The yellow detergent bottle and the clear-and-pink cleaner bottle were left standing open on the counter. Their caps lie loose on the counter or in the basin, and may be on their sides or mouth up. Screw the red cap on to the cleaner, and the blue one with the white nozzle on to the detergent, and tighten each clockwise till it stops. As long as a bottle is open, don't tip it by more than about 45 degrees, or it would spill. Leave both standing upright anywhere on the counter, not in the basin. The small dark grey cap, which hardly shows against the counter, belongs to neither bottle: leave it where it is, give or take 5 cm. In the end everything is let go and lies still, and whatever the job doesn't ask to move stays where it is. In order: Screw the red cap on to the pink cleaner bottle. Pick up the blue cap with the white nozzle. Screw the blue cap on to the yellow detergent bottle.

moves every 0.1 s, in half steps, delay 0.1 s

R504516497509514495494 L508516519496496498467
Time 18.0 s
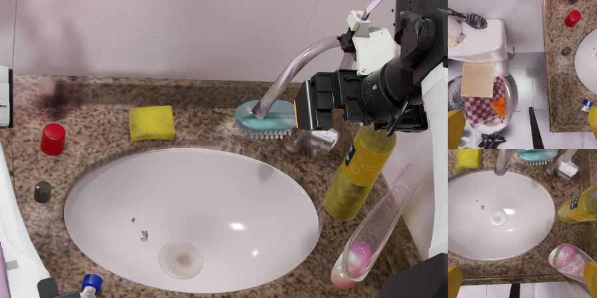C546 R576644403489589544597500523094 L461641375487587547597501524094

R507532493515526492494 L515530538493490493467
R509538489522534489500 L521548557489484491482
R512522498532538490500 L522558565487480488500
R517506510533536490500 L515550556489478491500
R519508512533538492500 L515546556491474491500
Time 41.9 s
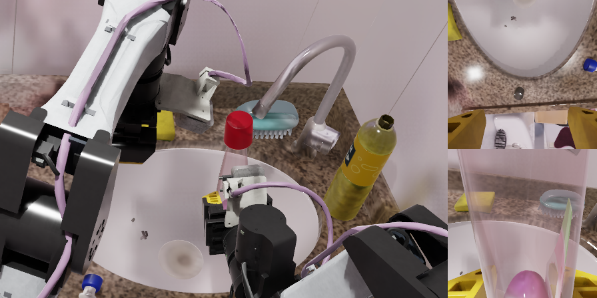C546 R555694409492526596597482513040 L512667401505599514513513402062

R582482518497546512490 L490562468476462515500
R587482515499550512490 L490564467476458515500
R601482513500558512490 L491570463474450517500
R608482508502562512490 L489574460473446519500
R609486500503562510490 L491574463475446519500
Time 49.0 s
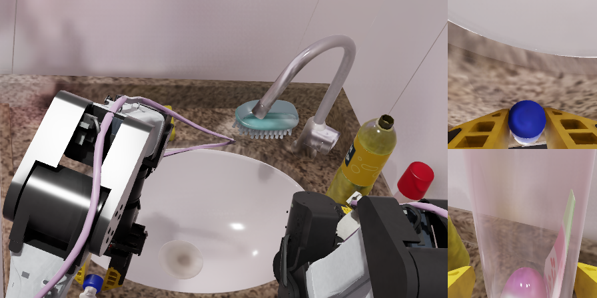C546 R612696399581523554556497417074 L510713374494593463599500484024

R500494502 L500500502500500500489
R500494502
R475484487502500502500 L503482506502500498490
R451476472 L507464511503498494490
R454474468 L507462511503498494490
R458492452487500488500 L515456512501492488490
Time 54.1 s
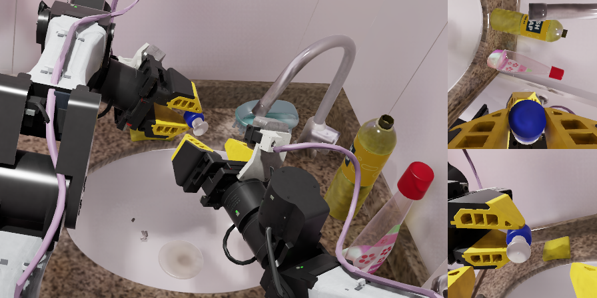C546 R538666407454507588584535541074 L534666416595532505530407522024

R500494500 L500494496
R500494500 L501496494
R500496500 L499496494
L500492496
L500490496
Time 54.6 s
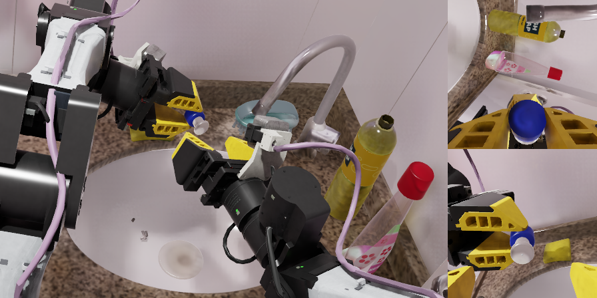C546 R538665407454506588584535542074 L535666417595531505529407521024

L500492496
L500496498
hold
L500504500
L500504500
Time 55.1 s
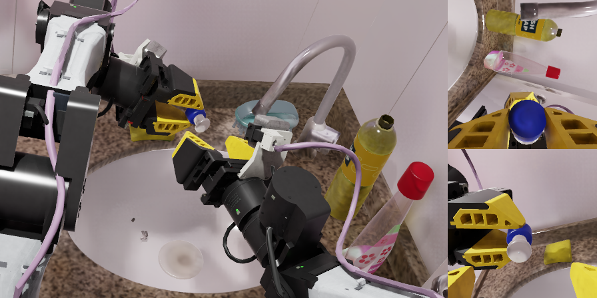C546 R538665407454505588584535542074 L535664416595531505529406520024

L500504500
L500504500
L500504500
L500504500
L500504500
L500504500
R497496506502500500475 L500504500
R495490511506502501475 L500504500
R489490521506502501486 L500504500
R487486527508502503500
R491480521508502503500
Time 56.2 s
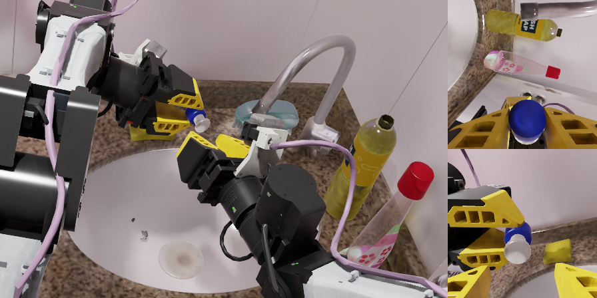C546 R536666409454506588584534542049 L535664416595531505529406520024

R492480519508500503500
R494480517508500503500
R492486519
R494490517
R494488515
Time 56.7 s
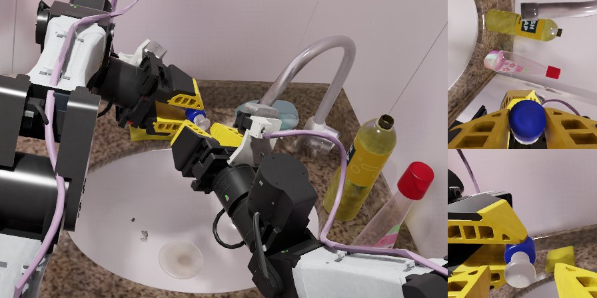C546 R534665412454504589584534542049 L535664416595531505529406520024

R492488517
R492490513
R495492511
R497492508
R497492506
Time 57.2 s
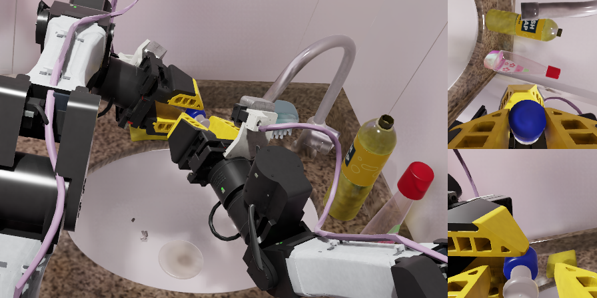C546 R533665415454503589584534542049 L535664416595531505529406520024

R498494504
R498496502
R498496502
R500496502
R498496502
hold
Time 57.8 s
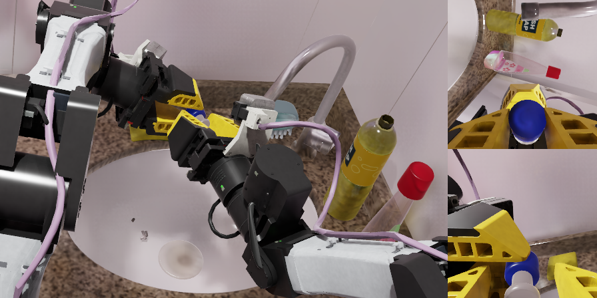C546 R533664415454503589584534542049 L535664416595531505529407520024

hold
hold
hold
R500500500500500500463
R500500500500500500463
R500500500500500500481
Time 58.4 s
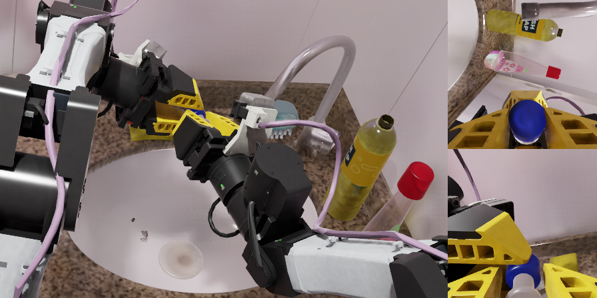C546 R533664416454502589584534542028 L535664416595531505529407520024

R500500500500500500488
R500500500500500500488
R500500500500500500488
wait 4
L500502502500500500540
L500502502500500500540
L500502502498500500540
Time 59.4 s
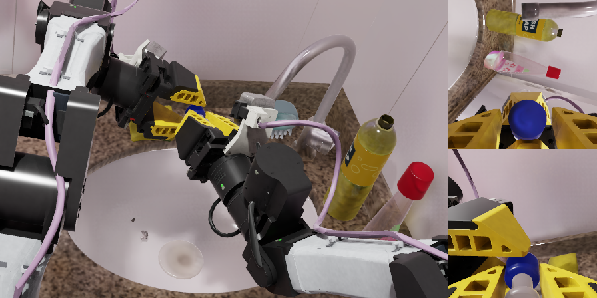C546 R533664416454502589584534542025 L535664416595531505529407520050

L500500502500500500533
L500500500500500500525
L500496500500500500510
L500496500
L500496500
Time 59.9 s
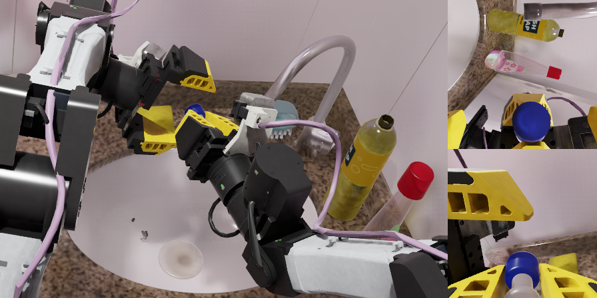C546 R533664416454502589584534542025 L535665416595531505529407521093

L500496500
R517506492503498490490 L480492498506504503500
R532512484509494479490 L462488495509506507500
R546522484514492466490 L469496490516514514500
R547538482516488456490 L484510480522520519500
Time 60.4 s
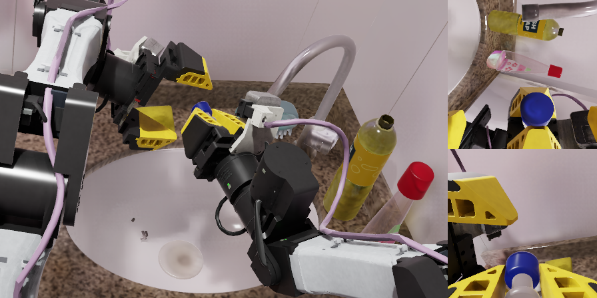C546 R536662416455501589585529543025 L532664417594533505531407517093

R538550485514484449490 L510524469523526523500
R534550484515480447490 L522530467525530523500
R531544482517478448490 L528530469527532524500
R531542480519476448490 L527530475529532524500
R531542480517476448490 L525532479529530524500
